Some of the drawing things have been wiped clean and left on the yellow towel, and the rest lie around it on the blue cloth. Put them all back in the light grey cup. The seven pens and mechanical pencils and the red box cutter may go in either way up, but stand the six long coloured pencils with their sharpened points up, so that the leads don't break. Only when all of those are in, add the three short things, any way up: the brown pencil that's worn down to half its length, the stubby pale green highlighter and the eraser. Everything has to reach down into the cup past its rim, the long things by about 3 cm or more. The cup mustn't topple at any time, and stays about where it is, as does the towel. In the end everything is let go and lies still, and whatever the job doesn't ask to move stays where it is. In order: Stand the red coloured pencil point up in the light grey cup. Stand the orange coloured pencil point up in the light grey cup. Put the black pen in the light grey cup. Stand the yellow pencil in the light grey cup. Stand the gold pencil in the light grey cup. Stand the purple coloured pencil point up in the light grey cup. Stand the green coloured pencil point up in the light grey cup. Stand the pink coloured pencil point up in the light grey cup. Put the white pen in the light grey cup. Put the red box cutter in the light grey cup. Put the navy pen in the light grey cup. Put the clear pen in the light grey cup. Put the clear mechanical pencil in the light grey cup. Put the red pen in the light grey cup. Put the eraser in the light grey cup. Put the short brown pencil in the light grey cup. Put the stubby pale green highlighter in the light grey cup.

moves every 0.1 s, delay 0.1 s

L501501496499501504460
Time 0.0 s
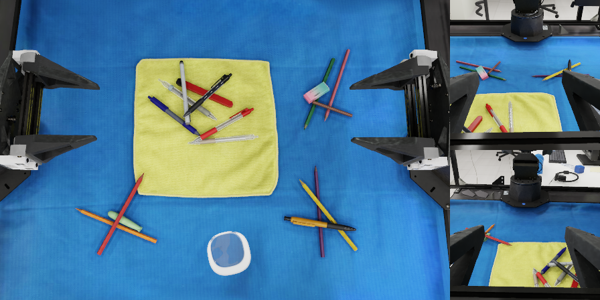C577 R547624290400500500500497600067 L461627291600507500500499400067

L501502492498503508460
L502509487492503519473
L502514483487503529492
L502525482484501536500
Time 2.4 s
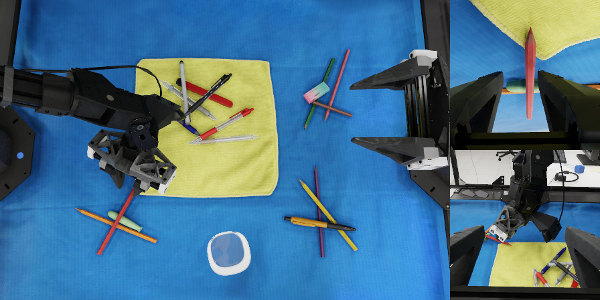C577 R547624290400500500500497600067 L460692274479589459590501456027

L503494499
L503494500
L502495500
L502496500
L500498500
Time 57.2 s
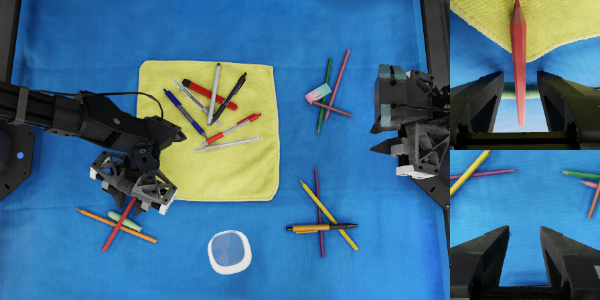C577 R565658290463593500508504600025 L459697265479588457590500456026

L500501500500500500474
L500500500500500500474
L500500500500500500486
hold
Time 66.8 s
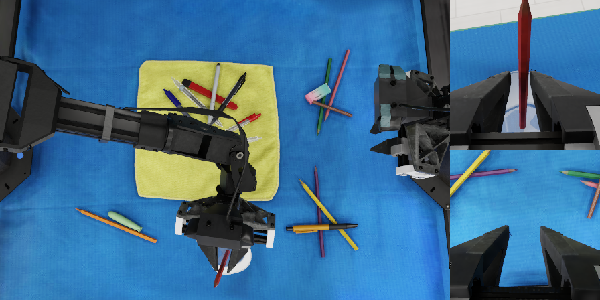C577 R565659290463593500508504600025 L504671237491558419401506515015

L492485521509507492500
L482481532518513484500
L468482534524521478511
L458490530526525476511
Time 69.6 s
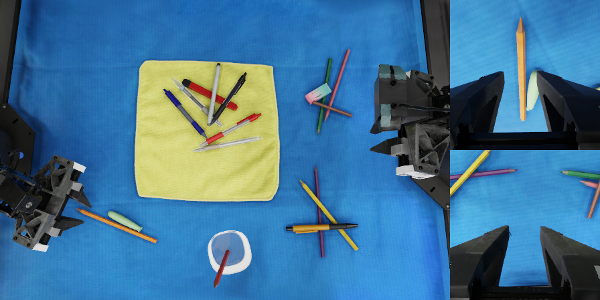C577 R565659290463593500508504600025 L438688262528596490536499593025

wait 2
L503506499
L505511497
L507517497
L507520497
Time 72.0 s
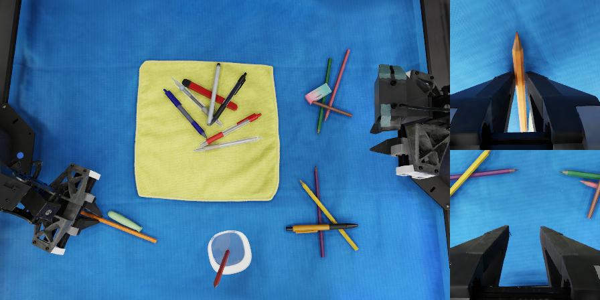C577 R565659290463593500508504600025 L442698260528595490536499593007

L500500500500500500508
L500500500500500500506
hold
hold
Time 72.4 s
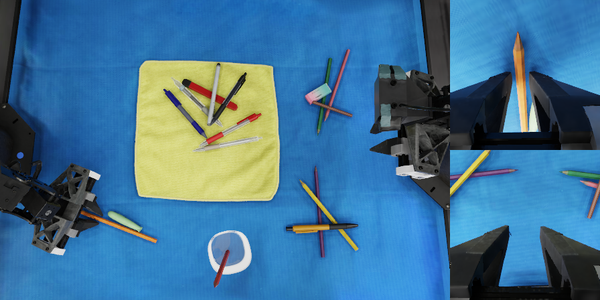C577 R565659290463593500508504600025 L442698260528595490536499593013

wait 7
L500499500
L500499501500500500487
L500500501500500500487
L500500500500500500494
L500500500500500500494
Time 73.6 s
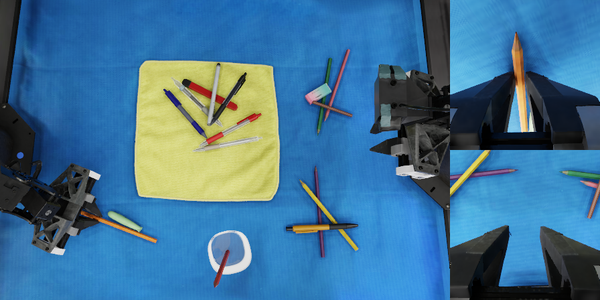C577 R565659290463593500508504600025 L442698260528595490537499593007

L500500500500500500494
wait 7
L501494500499500498494
L501488500497500496494
L506472499493498490494
L510461498490496486494
L519449495484482491494
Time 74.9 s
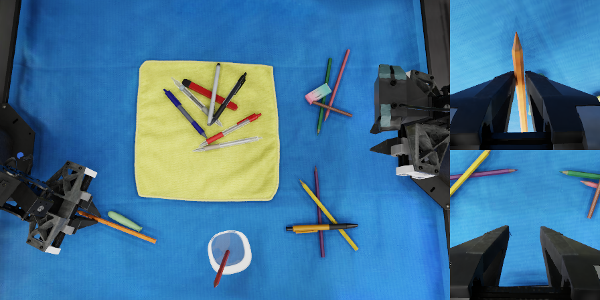C577 R565659290463593500508504600025 L444690260538591485536501593007

L527443494479469498494
L536440491475460507494
L541440488473458513494
L545442487471459517494
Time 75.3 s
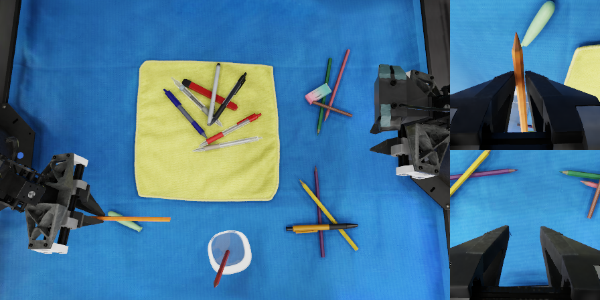C577 R565659290463593500508504600025 L453672258541589478493527596007

L548445486471461519494
L551446485470463521494
L552447484469466523494
L554449483468470525494
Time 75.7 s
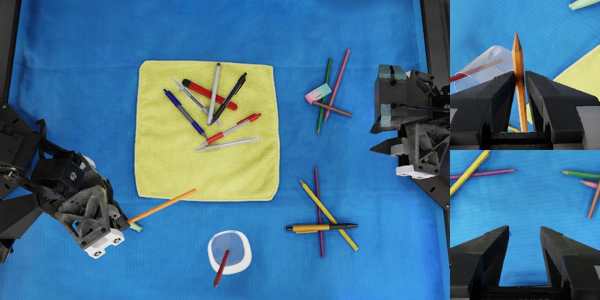C577 R565659290463593500508504600025 L469655253529588464443547567007

L555450482467473526494
L555453482467478528494
L554456482466482529494
L550462483466487532494
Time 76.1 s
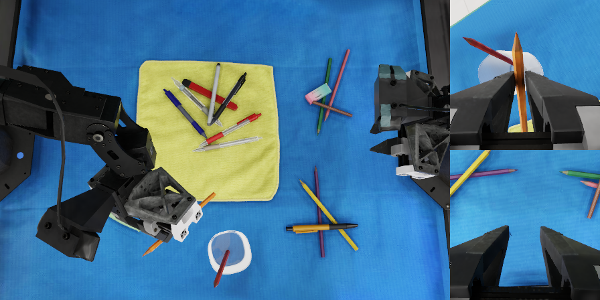C577 R565659290463593500508504600025 L487643248513577438412537528007

L546465483466491533494
L538476484472498526494
L532484485478502518494
L520492488487502510494
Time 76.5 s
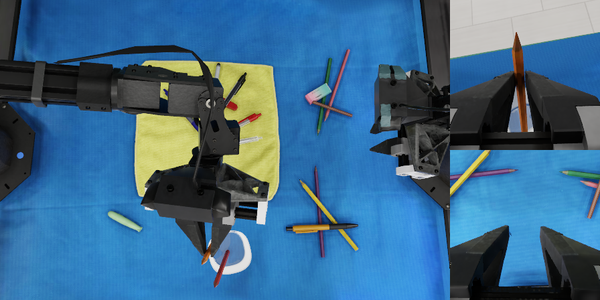C577 R565659290463593500508504600025 L501639243493554416401508514007

L510495491493502504494
L504491494497501499494
L502486495498500498494
L501484496498500497494
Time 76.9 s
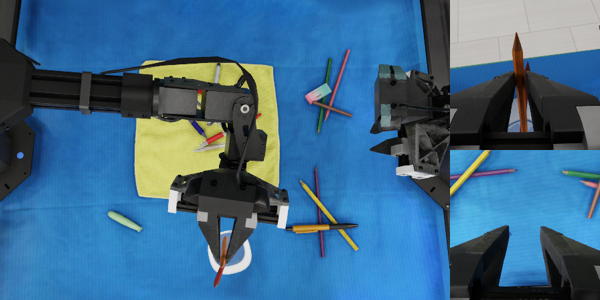C577 R565659290463593500508504600025 L504642242489550414401502514007

L501484496498500497494
L501484496498500496494
L500483496498500496494
L500486497498500497494
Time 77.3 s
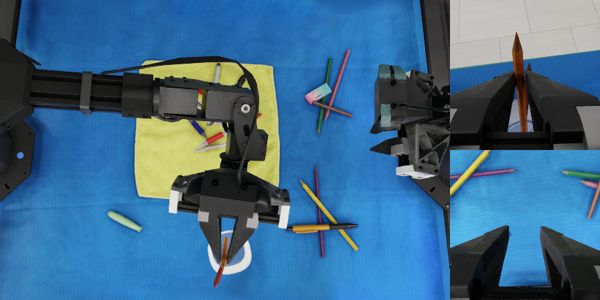C577 R565659290463593500508504600025 L504641242489550414401503514007

L499487497499500497494
L499490499
L499494499
L500497499
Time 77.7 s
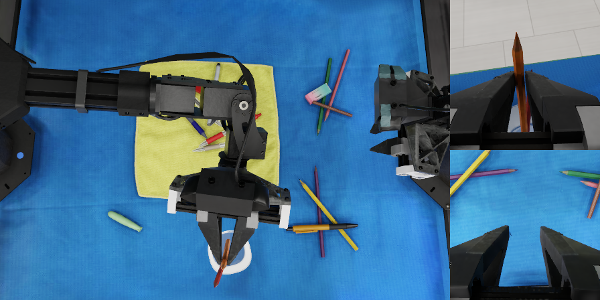C577 R565659290463593500508504600025 L504638242491549413401505514007

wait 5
L499504499
L499507498
L498519498
L497531498
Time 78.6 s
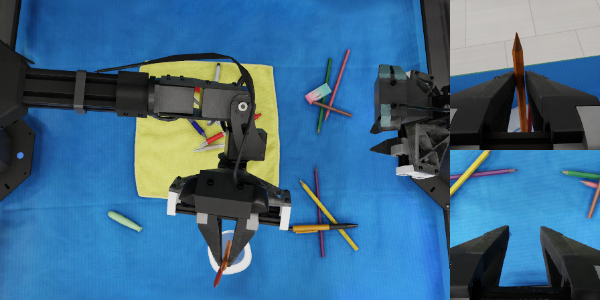C577 R565659290463593500508504600025 L504639241491549413401507514007

L496538497
L496542497
L497545498500500503494
L498547499500500504494
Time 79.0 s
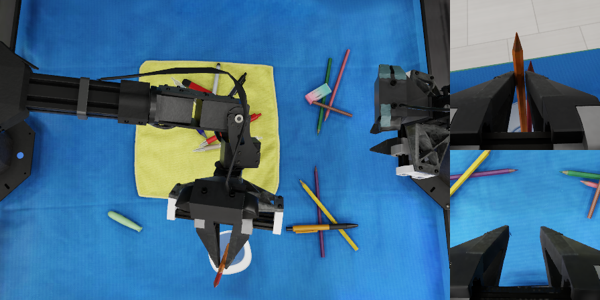C577 R565659290463593500508504600025 L503649240492549413401509514007

L498544500500500504494
L497540501500500504494
L497532501500500503494
L497526501500500503494
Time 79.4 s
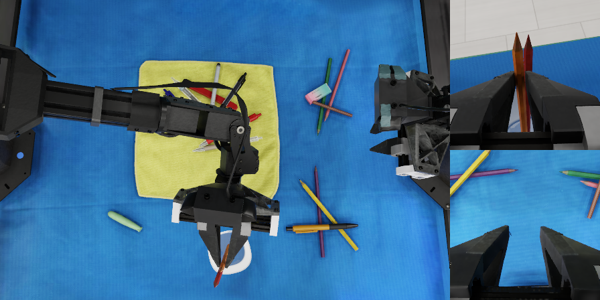C577 R565659290463593500508504600025 L504659240492549413401508514007

L497519501500501503494
L496516501500501504494
L496513501500501504494
L496512501500500503494
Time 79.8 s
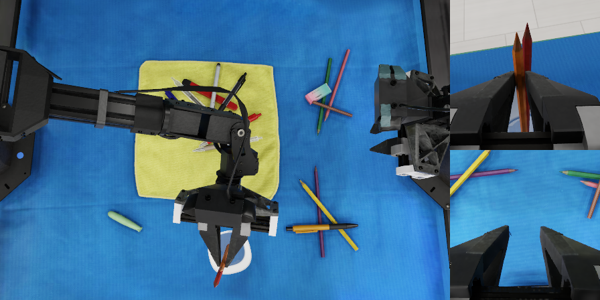C577 R565659290463593500508504600025 L504661239492549413401508514007

L497511501
L497512501
L498510501
L498506501
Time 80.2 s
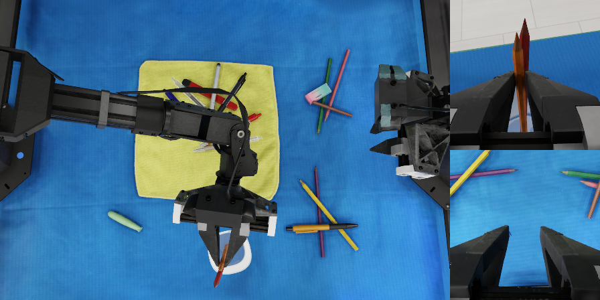C577 R565659290463593500508504600025 L503663239491549413401506514007

L499503501
hold
hold
hold
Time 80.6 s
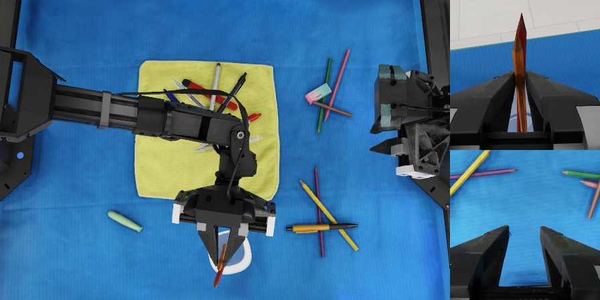C577 R565659290463593500508504600025 L503663240491549413401506514007

hold
L500500500500500500514
L500500500500500500511
L500500500500500500508
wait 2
